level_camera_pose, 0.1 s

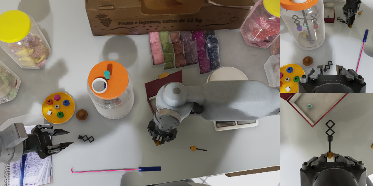R 63 963 156, -7 98 -19, 94 0 -35, 17. L -217 856 149, 52 82 24, 42 0 -91, 34. Camera 980, 0 95 33, 100 0 0
R516741289493598481594500465017 L446714287552582524542500409034

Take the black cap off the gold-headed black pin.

R516739289493598481594500465008 L446714287552582524542500409035
